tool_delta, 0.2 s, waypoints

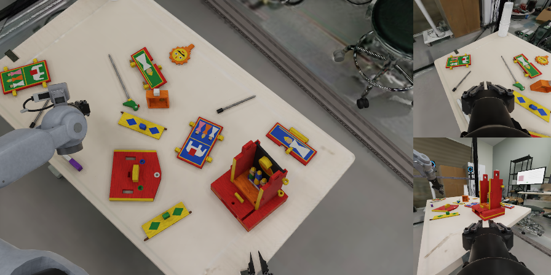R 121 1292 272, -14 21 97, 99 1 14, 20. L -363 1248 679, -16 77 62, 97 1 23, 9. Camera 1335, 0 91 42, 100 0 0

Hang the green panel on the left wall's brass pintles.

R500500500500500500499 L517439523503501496500
